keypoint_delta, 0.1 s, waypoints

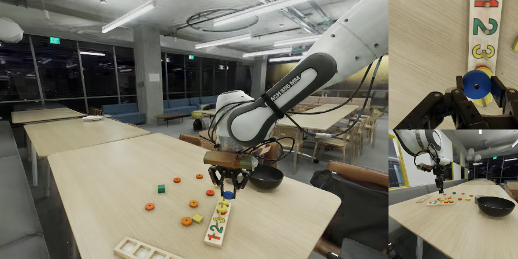R 115 372 579, 2 100 0, -94 2 34, 36. Camera 482, 0 24 97, 100 1 0

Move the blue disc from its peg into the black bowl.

R543500549464501510532499485
